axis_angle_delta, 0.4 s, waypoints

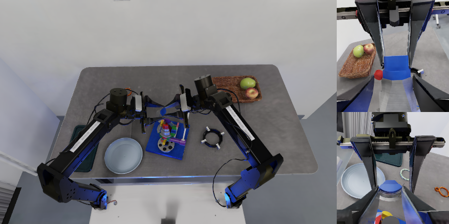R 291 -14 341, 4 90 -44, 97 7 23, 26. L 296 8 322, 15 -94 -31, -96 -7 -25, 46. Camera -121 -34 986, 53 2 -85, -1 -100 -3

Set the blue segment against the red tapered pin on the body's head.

right position: 0.1 -0.1 -0.1; rotation: -0.48 -0.88 -0.09 0.7; gripper: 0.0
left position: -0.3 1.6 0.2; rotation: 0.54 0.74 -0.40 0.6; gripper: 4.7
